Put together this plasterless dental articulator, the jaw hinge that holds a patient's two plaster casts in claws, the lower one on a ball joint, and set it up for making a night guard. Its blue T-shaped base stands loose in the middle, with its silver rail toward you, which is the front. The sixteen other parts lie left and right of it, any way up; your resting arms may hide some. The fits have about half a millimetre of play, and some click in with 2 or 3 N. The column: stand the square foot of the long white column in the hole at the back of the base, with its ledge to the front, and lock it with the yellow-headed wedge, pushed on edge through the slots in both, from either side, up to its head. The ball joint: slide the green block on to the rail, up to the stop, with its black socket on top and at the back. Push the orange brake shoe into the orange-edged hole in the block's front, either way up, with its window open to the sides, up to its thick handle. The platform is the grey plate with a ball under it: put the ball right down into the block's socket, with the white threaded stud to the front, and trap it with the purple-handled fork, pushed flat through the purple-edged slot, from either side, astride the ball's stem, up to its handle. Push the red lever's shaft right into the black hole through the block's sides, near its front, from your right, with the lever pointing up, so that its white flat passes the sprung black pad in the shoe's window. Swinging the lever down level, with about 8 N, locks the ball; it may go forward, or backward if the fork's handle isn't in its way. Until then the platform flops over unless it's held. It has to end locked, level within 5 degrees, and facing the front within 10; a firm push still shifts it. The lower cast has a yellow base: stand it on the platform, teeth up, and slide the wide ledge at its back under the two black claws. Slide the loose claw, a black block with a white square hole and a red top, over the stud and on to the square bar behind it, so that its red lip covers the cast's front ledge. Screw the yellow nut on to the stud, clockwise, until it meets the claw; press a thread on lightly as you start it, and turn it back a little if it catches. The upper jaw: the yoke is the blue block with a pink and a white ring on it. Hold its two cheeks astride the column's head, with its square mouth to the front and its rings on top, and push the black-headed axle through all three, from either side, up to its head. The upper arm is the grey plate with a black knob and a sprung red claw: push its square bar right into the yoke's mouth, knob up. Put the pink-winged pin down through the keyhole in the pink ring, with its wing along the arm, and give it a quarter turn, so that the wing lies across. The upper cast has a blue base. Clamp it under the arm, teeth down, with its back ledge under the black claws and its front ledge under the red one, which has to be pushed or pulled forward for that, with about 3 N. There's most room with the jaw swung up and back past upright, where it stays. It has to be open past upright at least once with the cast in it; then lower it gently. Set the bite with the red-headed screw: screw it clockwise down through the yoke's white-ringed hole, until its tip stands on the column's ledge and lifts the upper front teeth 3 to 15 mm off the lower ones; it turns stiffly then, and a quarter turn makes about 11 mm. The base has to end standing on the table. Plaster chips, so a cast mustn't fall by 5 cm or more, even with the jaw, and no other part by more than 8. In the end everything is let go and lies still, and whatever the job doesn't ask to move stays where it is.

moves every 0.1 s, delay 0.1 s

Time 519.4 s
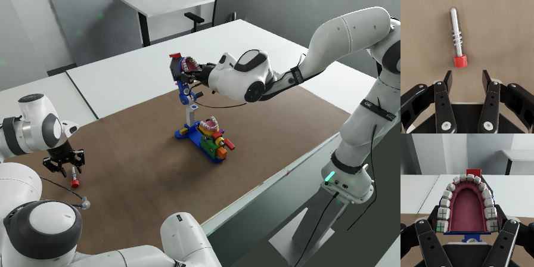C545 R490623469441520578580501560073e642578423 L376696393503600492594500534052e426616291

R498513508503501502490 L495512501500496499500
R498511507502501502490 L496511501500497498500
R499510506 L497511501500497498500
R499510506502501502490 L496512501500496498500
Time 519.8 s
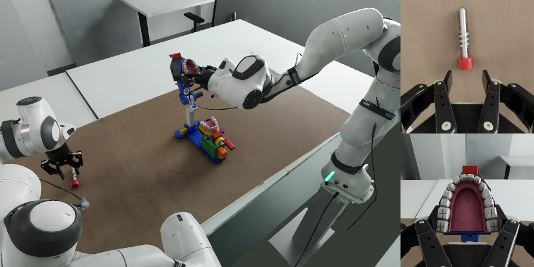C545 R489626471441516579580501560073e640578425 L374698393503600493592500538052e426617292

R499510506503501502490 L497513502500496498500
R499509505 L499511503500497498500
R499508502 L501509504
R499505501 L502507505
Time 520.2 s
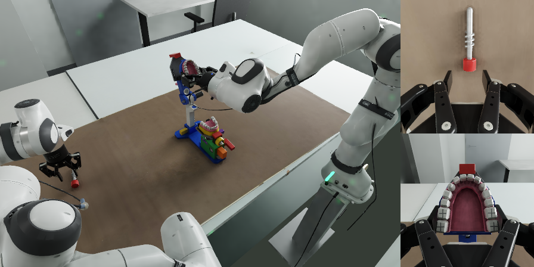C545 R490628473441512580580502559073e640578427 L372700392503600493590501543052e426617292

R499503500 L503507505
R499502500 L503507504
R499502500 L503506503
R499503500 L503505503
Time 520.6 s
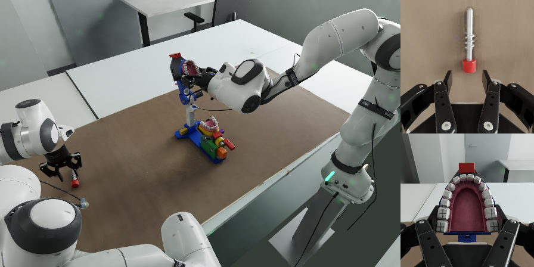C545 R490628473441512580581502559073e639578427 L372700392503600492590501543052e425617292

R499503500 L502503502
R499503501 L502501502
L502501501
L502501501
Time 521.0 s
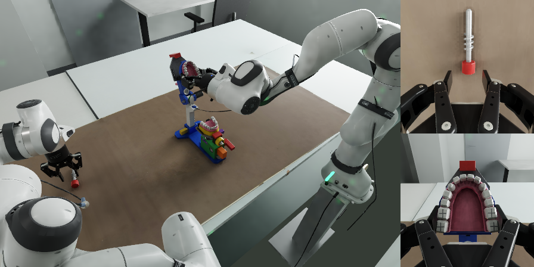C545 R489629473441512580581501559073e639579428 L372701393503600492590501543052e425618293

L502500500
R500498501 L502499500
R500498501 L502498500
R500498501 L502498500
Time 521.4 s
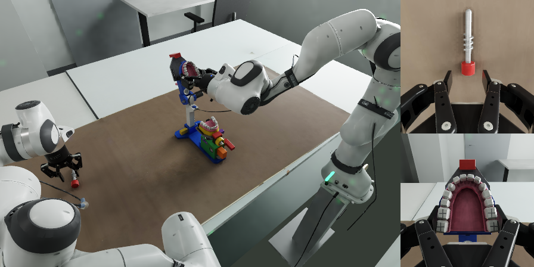C545 R489630473441512580581501559073e639579428 L372702393504600493590499544052e425619293

R500498501 L502498500
R500498500 L502498499
L501499498
L501499498
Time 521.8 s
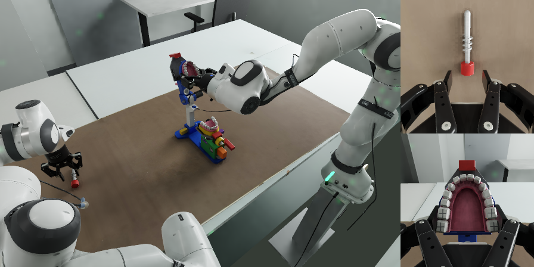C545 R489629473441512580581501559073e639579428 L372701393504600493590499543052e425619293

hold
hold
hold
R497501504
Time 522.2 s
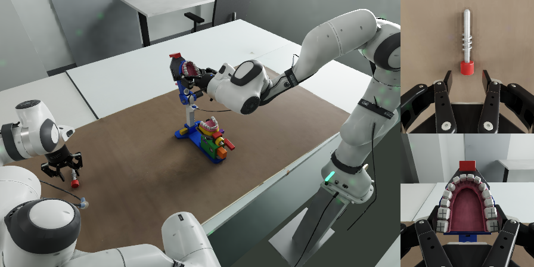C545 R489629473441512580581502559073e639579428 L372701393505600493590499543052e425619293

R494502508
R491503512
R488505515
R488506514
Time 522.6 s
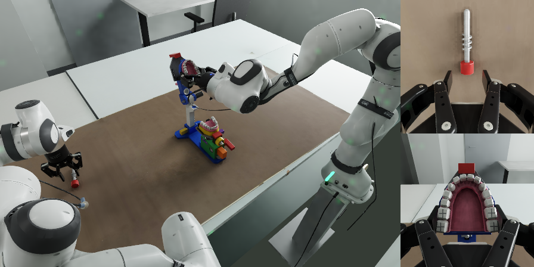C545 R489628475441511580581501559073e638579429 L372701393505600493590499543052e425619293

R488507512
R490507510
R491506509
R492505507
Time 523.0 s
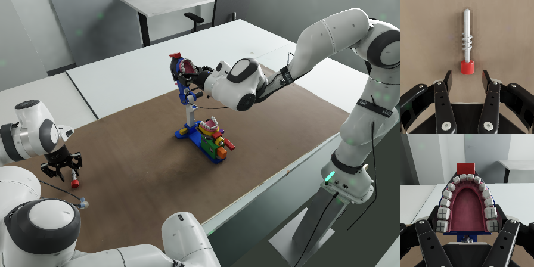C545 R486629478441511580581502559073e636580433 L372701393505600493590499543052e425619293

R493504506
R494504505
R494504505
R494503504
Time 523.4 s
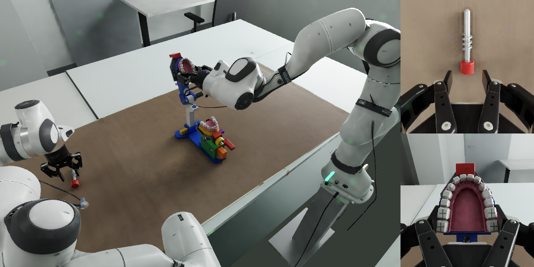C545 R485630480441512580581503559073e635581434 L372701393505600493590499543052e425619293

R495502503
R495501503
R495500502
R495499503
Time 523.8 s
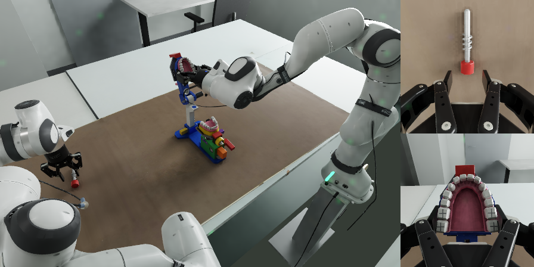C545 R485629481441512580581503559073e635581435 L372701393505600493590499543052e425619293

R495497503
R495495504
R494493504
R494491505
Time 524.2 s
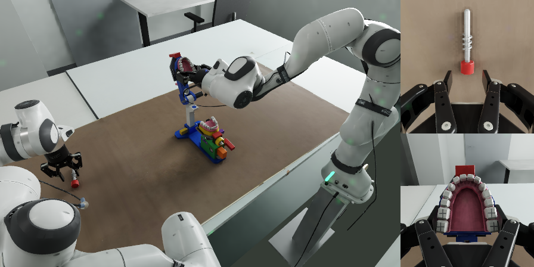C545 R484629481441511580581503559073e635581435 L372701393505600493590499543052e425619293

R494491505
R494491505
R494491505
R495493504
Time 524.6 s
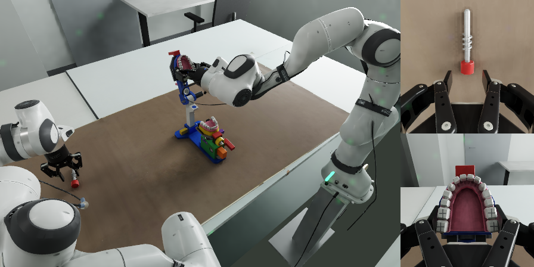C545 R484627482441511580581502559073e635581436 L372701393505600493590499543052e425619293

R495494503
R496496503
R496496503
R497496503
R497496503
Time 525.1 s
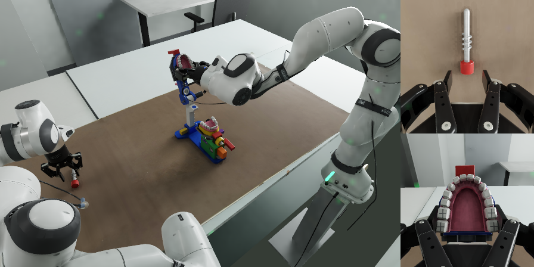C545 R483626482441511580581502559073e634581436 L372701393505600493590499543052e425619293

R497496503
R498496502
R498496502
R499496502
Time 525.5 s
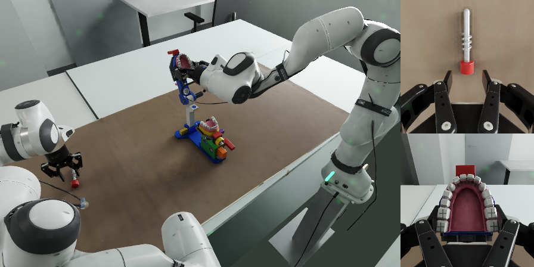C545 R483626482441512580580501559073e634581436 L372701393505600493590499543052e425619293

R499496502
R500496502
R500496502
R501496502
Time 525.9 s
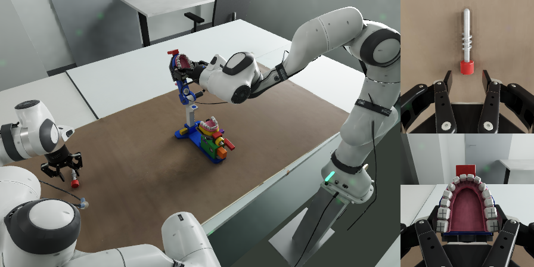C545 R482626482441513580580501559073e634582436 L372701393505600493590499543052e425619293

R501496502
R501496502
R500495502
R499495502
R498494502
R497493502501501500490
R497493502
R496492502501500500490
R497492502
R497493503503500501490
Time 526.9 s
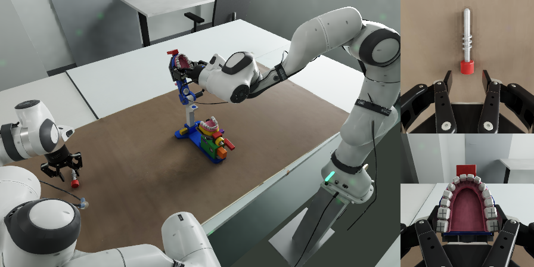C545 R482626483441514580581501559073e633582437 L372701393505600493590499543052e425619293

R497498501505500503490
R498500501507500505490
R497501501509500506490
R497502502510499508490
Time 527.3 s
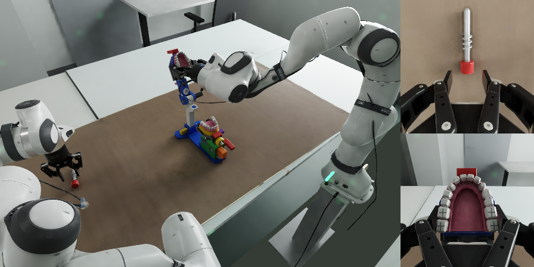C545 R481625484442511581581500558073e632582438 L372701393505600493590499543052e425619293

R498502502510499509490
R498502502510498509490
R499502501510498509490
R499502501510498510490
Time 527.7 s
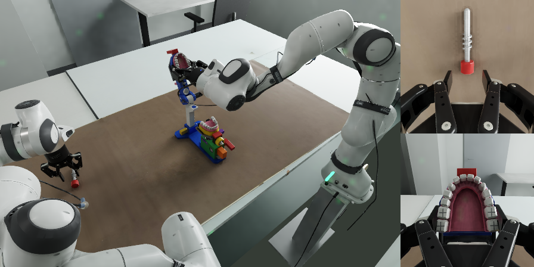C545 R480626485442501581581499558073e630584439 L372701393505600493590499543052e425619293

R500502501508499509490
R500502501507499508490
R500502501506498506490
R500502501505498506490
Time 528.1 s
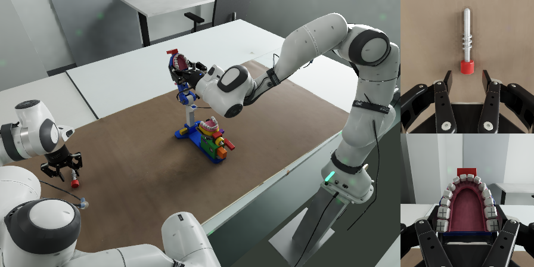C545 R479626485443492581582499558073e628585441 L372701393505600493590499543052e425619293

R501501501504498505490
R501501500503498505490
R501501500502498504490
R501501500502498504490
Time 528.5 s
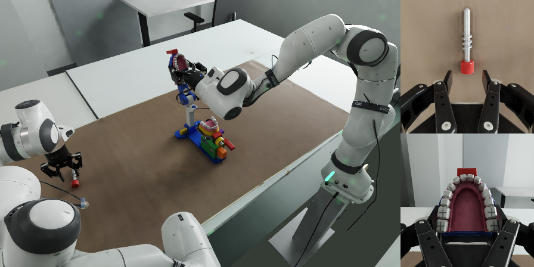C545 R479626485443489581582498557073e627586441 L372701393505600493590499543052e425619293

R501501500501497504490
R501501500501497504490
R501501500501497504490
R501501500501497504490
R501501500501498504490
R501501500501498504490
R501501500501498504490
R501501500501498504490
R501501500501498504490
R502502500501498504490
R502503500501498504490
R502504499501498503490
R502506499501498503490
R503507499501498503490
R503508498501498503490
R503509498501498502490
R503510498501498502490
R504511497501498502490
R504513497501498502490
R504514496501498502490
R505515496501498502490
R505517496501498502490
R505518495500498502490
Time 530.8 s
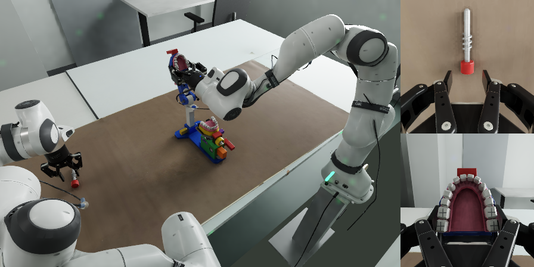C545 R479626485443489581582498557073e627586441 L372701393505600493590499543052e425619293

R505518495500498502490
R505518496500497502490
R505518496500497502490
R505518496500497502490
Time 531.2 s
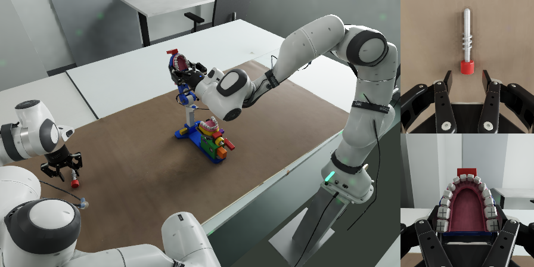C545 R479626485443488581582498557073e627586441 L372701393505600493590499543052e425619293

R505518495
R505517496
R504513497
R502508498
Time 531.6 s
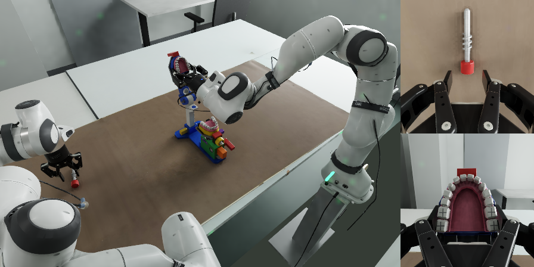C545 R480629484442486580581499558073e627586441 L372701393505600493590499543052e425619293

R500505500
R500505500
R500504500
R500504500
R500504500
R500504500
R500504500
R500503500
R500503499
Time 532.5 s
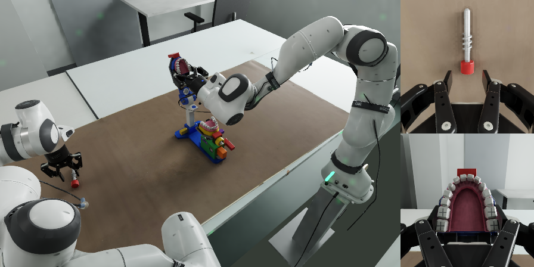C545 R480630484442486580581500559073e627586441 L372701393505600493590499543052e425619293

R500503499
R500503500
R500503500
R500503499
R500503499
R500503499
R500502499 L500506500
R501501499500500500490 L501511500
R501501499500500500515 L501515500499501500500
R501501499500500500515 L500517500
R501501499500500500515 L500518501
R501500499500500500512 L499518503
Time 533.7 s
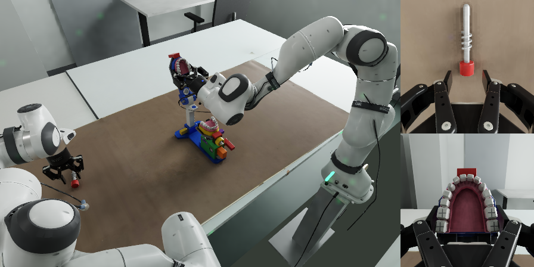C545 R481630484442486580581500559081e627586442 L373705392506600492590498543052e424619293

R499497497 L498517504
R498495495 L497516504
R502496489 L497516504
R507497483 L497516504
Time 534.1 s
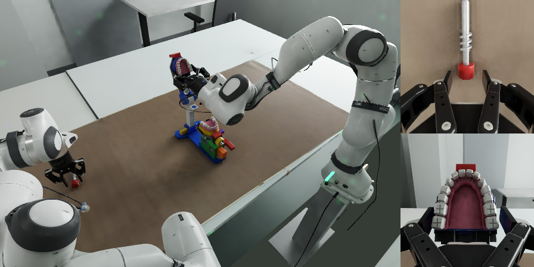C545 R481631485442487580581500558087e627586442 L374709391506599492590498543052e424620293

R516499473 L496512505
R526501465 L496509506
R528499470 L496506507
R540498477 L496505507
